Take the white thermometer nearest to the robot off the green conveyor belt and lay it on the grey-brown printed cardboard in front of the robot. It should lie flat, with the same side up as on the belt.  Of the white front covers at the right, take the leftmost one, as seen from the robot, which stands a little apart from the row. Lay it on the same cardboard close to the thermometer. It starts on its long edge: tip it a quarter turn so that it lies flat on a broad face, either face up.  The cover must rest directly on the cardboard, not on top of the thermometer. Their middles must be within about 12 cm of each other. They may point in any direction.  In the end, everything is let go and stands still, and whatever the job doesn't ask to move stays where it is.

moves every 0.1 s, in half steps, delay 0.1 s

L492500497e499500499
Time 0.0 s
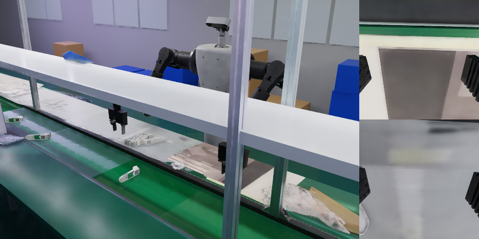C520 R405708744501600501427500568080e444688798 L560705598498600501425498566080e584683663

R504502499 L470498484493500498500e497496494
R506502497 L435496473484500501500e493494493
R504502499 L401494469479502503500e488490490
L371490469474502505500e485486487
L347486478471504507500e482482484
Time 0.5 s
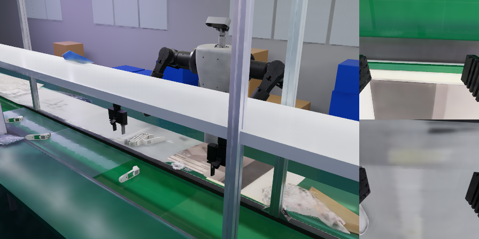C520 R405708744501600501427500568080e444688798 L543705592495599487424505565080e582682662

L326486491468506510500e480480484
L311486510467506514500e475480485
L306488531468508518500e474478486
L305494554472512523500e475476488
L316500574475514523500e474476489
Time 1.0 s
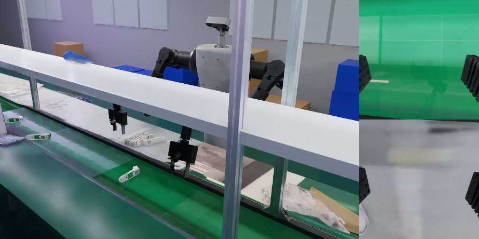C520 R405709744501600501427500568080e444688798 L492701595478589460425511565080e576677658

L330508587479514525500e475476490
L351516595482516525500e476478492
L375524598485518522500e479480495
L400532592492516518500e480480496
L424532580495514515500e482482498
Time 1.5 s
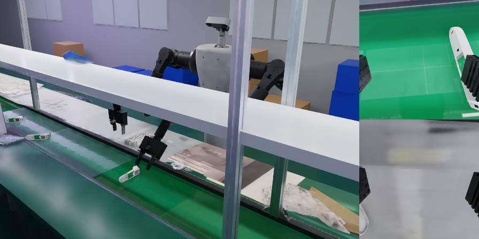C520 R405709744501600501427500568080e444688798 L450705621451573453433503574080e570671657

L446528563495512510500e486486497
L464524544497510506500e489488497
L482514519497506503500e494494497
L497508500e500498497
L502504493
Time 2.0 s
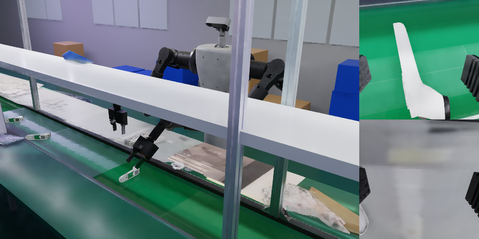C520 R405709744501600502427500568080e444688798 L438710636440567456440499580080e567668657

L502502490
L502500490
L505502490
L502502493
L502502496
hold
R504500496e501500499
R516500485500504500500e503500494
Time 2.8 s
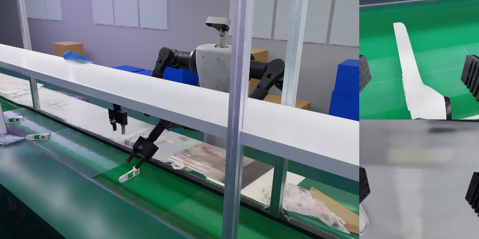C520 R405709744501600502427500568080e444688798 L438710636441567456440499580080e567668657

R532498470500506500500e505498490
R549496458500508500500e506498486
R562494452499510501500e509498483
R573494449499510501500e511498482
R582494447499510501500e511496479
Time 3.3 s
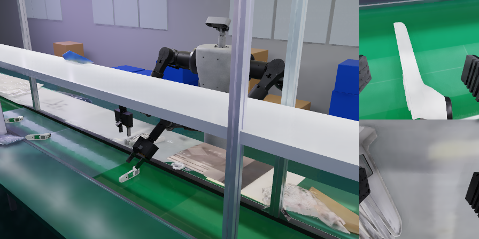C520 R417709735501600502433500575080e446688795 L438710636441567456440499580080e567668657

R587492450499510501500e512494478
R590492456500512500500e511494479
R588494463500512500500e511494479
R582494468499510501500e511494482
R573494476499508501500e508496485
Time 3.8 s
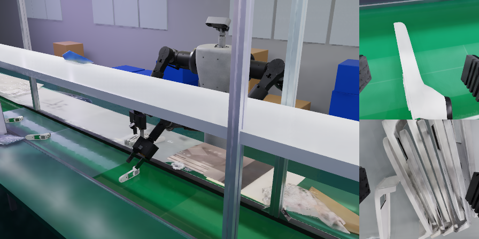C520 R440707724501600501444500583080e449687790 L438710636441567456440499580080e567668657

R562494484500506503500e506496486
R544496489500504503500e503496489
R526498493e502498493
R510498496e500498497
R503500500
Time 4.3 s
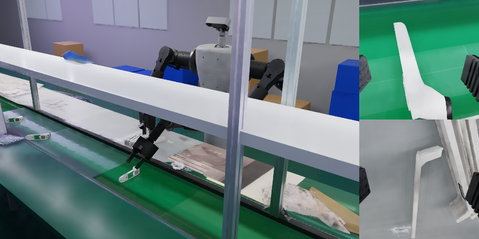C520 R452706721499600501448499585080e450686788 L438710636441567456440499580080e567668657

hold
hold
hold
R508500506500502500460 L500506494500500500490
R519502512501504499460 L502514487500500500490
R523506514501502499467 L501518483
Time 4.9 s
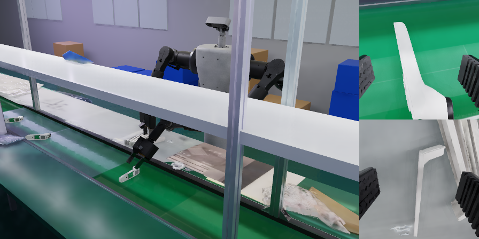C520 R454706721499600500449500586054e450686788 L438711635441567456440499580073e567668657

R522506512499502499485 L498518483
R512504508500502500494e488500514 L496510490e499506514
R511506509e483496511 L496508493e498504515
R509506510 L493514495501498501500
R511506509500502500500 L495512494
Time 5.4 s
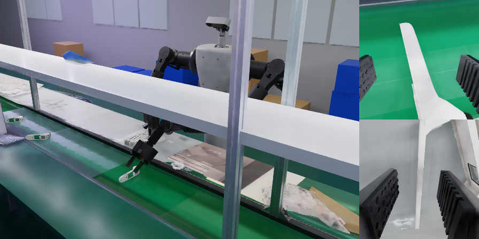C520 R459707723500600501450500587032e451687790 L437714631441567455440500580071e567668658

R512508508 L495510494
R512508508e490500512 L493510493
R510508508e484496512 L495508494
R504508507 L495506494
R504508504 L495506494
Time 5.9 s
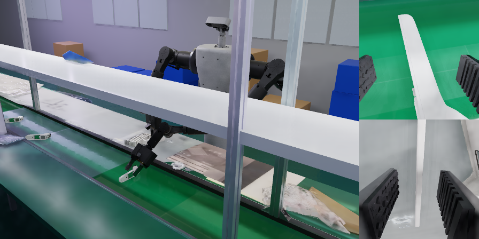C520 R462709725500600501451500587032e450688793 L436718630441567456439499580071e566667658

R506508503 L494504497
R504508504e484496509 L494504497
R504506504e478492509 L496504496
R500506506500502500500 L496504496
R501506501 L496504498
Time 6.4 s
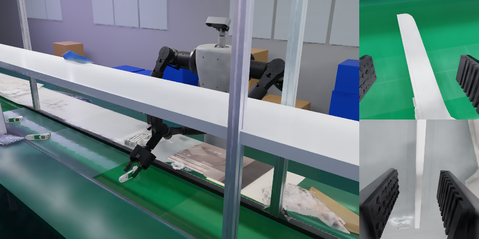C520 R463711726500600500451500587032e448688795 L435720628441567455439499580071e564666659

R501506501 L497502500
R501504501e480490505 L496502498
R501504501e474488505 L497502497
R496504501 L497500497
R499504501 L497502497
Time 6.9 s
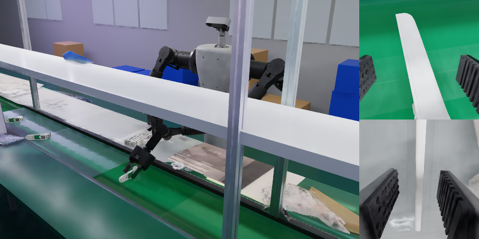C520 R464712726501600500452500588032e445687796 L434720628441567455439500580071e563665659

R500506503
R501506501 L499502499
R500504500e479488503 L496502498
R500504500e473486503 L496502498
R494504503 L497502497
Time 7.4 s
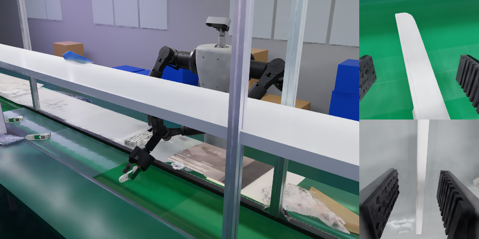C520 R464714727501600500452501588031e443686797 L433721627441567455439499580071e563664659

R499504501 L497502497
R501506501 L497502500
R501504501e483490502
Re482490501
R494500500
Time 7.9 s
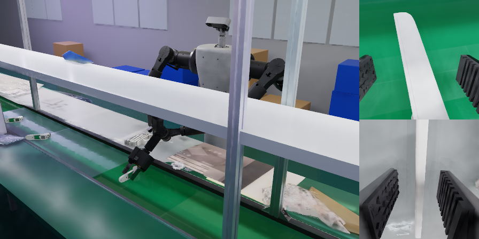C520 R464715727501600500452501588031e441685798 L433722627441567455439500580071e562664659

hold
hold
hold
R500500500500500500468 L500500500500500500460
R500500500500500500468 L499500499500500500460
R500500500500500500486 L500500500500500500460
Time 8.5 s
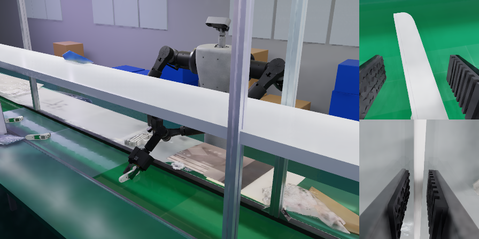C520 R464714727501600500452500588009e440684798 L433722627441567455439499580045e562664659

L500500500500500500464
L500500500500500500477
L500500500500500500483
L500500500500500500483
L500500500500500500483
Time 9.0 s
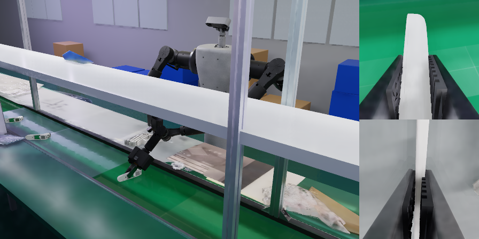C520 R464714727501600500452500588004e440684797 L432721627441567455439499579018e562664659

R500490500 L500488500
R500482500 L501478499
R500478497 L500474500501510501490
R502478496e481482485 L501474501500520500490
R502478493e478478482 L506474497500524500490
R499478493 L504472496499528501490
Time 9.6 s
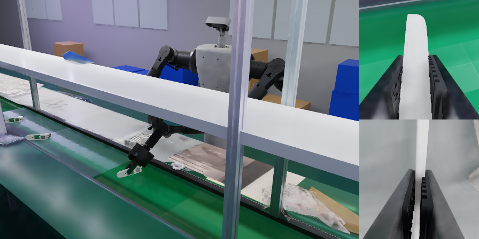C520 R464710726501600500452501588004e438682795 L433715628437567462448499585018e565665654

R500478492 L506474495499528501490
R503478489 L507474496500528500490
R506480489 L507472496500528500490
R506480489e484478479 L506472495499528501490e521494464
R506480486e481474479 L506472495499528501490e518494470
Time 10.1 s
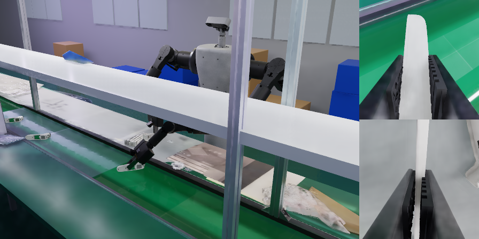C520 R465705724501600500452500588004e436679791 L434709629428567482474499597018e572664642

R501482486 L507472499501526501490
R502490490 L506482495500514500490
R502496496 L502494490
hold
hold
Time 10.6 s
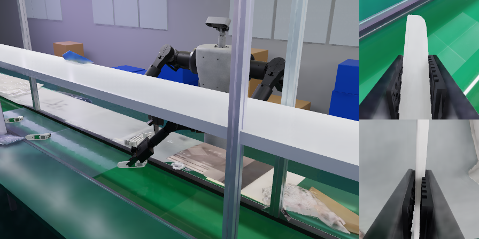C520 R465702722501600499452501588004e434676788 L435705628426567492489499599018e576662636

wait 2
L507500499500502500490e507502493
L527498497497510497490e525504477
L555498495493520495490e549504453
L584500499492528494490e574502433
L611504509492536491490e593496421
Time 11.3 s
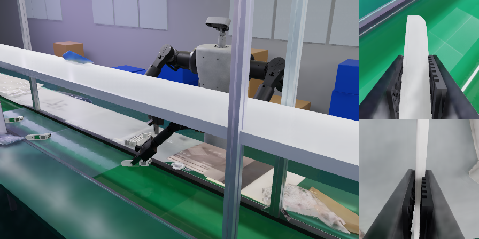C520 R466702722501600499452501588004e434676787 L443704630427568499501502600018e583662629

L638504523491546490490e607486416
L660504538492552488490e618478416
L676504553495552486490e620470423
L684500565496552487490e618462433
L681496568501552489490e611460444
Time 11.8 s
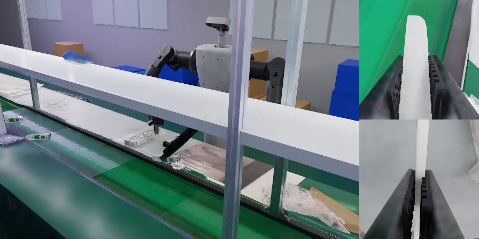C520 R466702722501600499452501588004e434676787 L482703643440576527547505588018e609657610

L663494562502544490490e595460456
L627490547502532493490e572466469
L578494526502520496490e545480484
L528498507501506499490e517492495
L506502497
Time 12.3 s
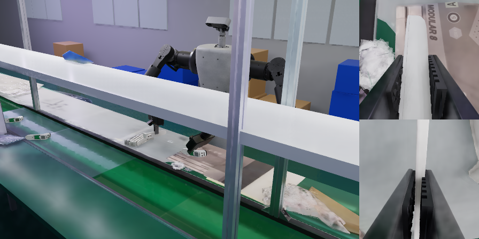C520 R466702722501600499452501588004e435676787 L515702656457579544572501569018e629650600

hold
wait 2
R525508480497504500496e518506487
R592522432487512498496e564520458
R669524386475520493496e615530430
R717508370466520490496e644526420
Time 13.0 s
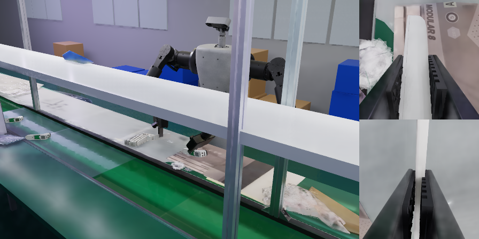C520 R477704711500600492459507591004e442677782 L515702656457578545572500569018e629650600

R713488386468516489496e639514430
R652480429478508491496e598504453
R566486475492500494496e543502482
R516496496
hold
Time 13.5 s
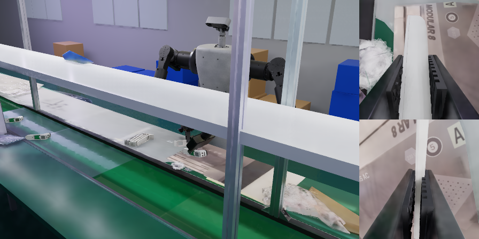C520 R513703691505596472471528591004e467681769 L515702656457578545572500569018e629650601

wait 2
R505502490487506501496 L503504506501500501490
R511504479476514500496 L507510510504500504490
R512506481473514500496 L508514509505500506490e524552529
R512506481473512500496e483514529 L510516508507500505490e525566537
R513510485475512499496e480510529 L508518515510500505490
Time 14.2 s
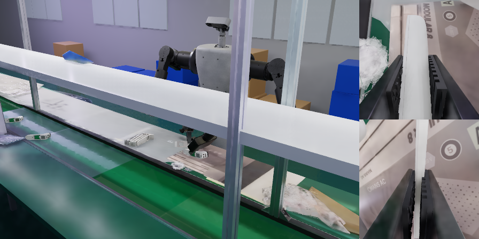C520 R515703687502590456479544588004e468684774 L516704657455576547572501569018e633655603

R511510482473512500496 L507520510507500505490
R511510482473514500496 L505518506504500504490e520548533
R512514486476514500496 L505516506507500505490e518554540
R509510495486506499496e488504514 L501510510507498505490
R509512498489506499496e484500509 L503512503503498503490
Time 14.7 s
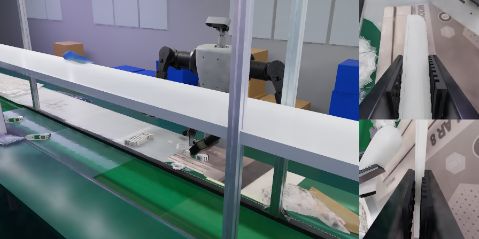C520 R518705682495576436490564576004e467689783 L518708659451571551573500569018e638666611

R502510487480510502496 L503512503504500502490
R506510492483508502496 L503512503504500502490e508524520
R506514497490504501496 L501510501e507528523
R506512495492504500496e493500507 L500510506503500503490
R503512494493504498496e491498502 L500510503
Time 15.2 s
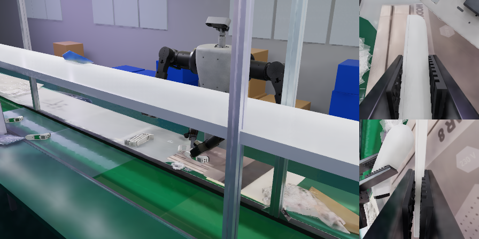C520 R519707679490567426495574567004e467690786 L518710660449568553573500569018e640671615

R504512496494502500496 L501510501503500500490
R501510499 L501508501
R503510500 L500506500
R503508497e489492491 L500506500
R503508497e486490488 L500506500e502510511
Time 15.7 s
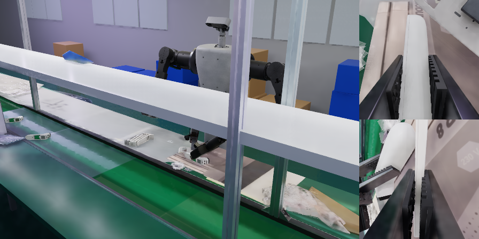C520 R520710678489564424496576565004e466691787 L518712660449567554573500569018e641672616

R500506497 L500504500e502512511
R500506497 L500504503
R500504497
R499504499 L500502500
R500504500e488492492 L500502500
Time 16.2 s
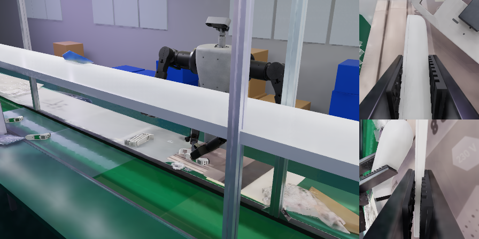C520 R520712678489564424496576565004e465690786 L518713661449567554573499569018e641674617

R500504500e486490488 L500504500
R499502499
R499504499 L500502500
R501506499 L500504500
R500504500 L500504500
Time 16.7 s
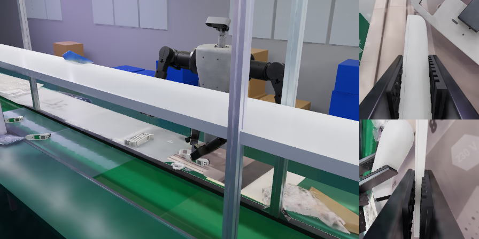C520 R520713678489564424496576565004e463689785 L518714661449567554573499569018e641674618

R500504500e489492491 L500504500
R500504500e488492490
R499502499 L500504500
R501504499
R500502500
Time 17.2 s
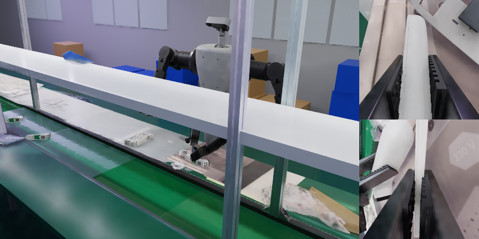C520 R520714677489564424496576565004e462688784 L519715661449567554573499569018e641674618

hold
hold
hold
R500502500500500500514 L497500500500500500531
R500502500500500500514 L500500500500500500531
R500500500500500500506 L500500500500500500520
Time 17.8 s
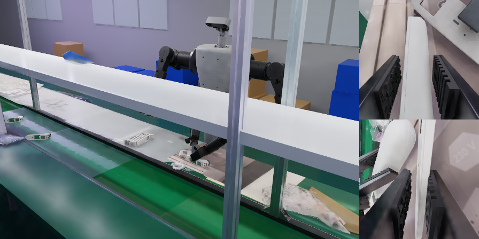C520 R520714677489564424496576565014e462688784 L518715661449567554573499569037e641674618

hold
hold
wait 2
R498496510 L500488500
R498492518 L499478499
R499494514 L499484499
